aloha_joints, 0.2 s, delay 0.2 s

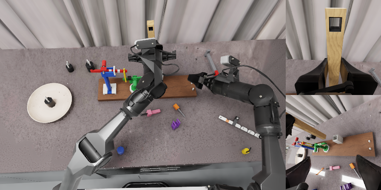R joints -7 78 -75 50 59 -17, 371 -205 229, 62 55 -57, 12 -78 -61, 90. L joints -47 124 -140 53 59 -58, 490 -38 281, 95 -5 -32, -2 -100 10, 22. Camera 2 9 852, 45 -1 -89, -3 -100 0
[-0.822, 2.166, -2.446, 0.918, 1.027, -1.011, 0.22, -0.130, 1.364, -1.305, 0.868, 1.029, -0.290, 0.90]

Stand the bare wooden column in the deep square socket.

[-0.865, 2.247, -2.488, 1.075, 1.059, -1.054, 0.00, -0.132, 1.369, -1.312, 0.863, 1.026, -0.298, 0.90]
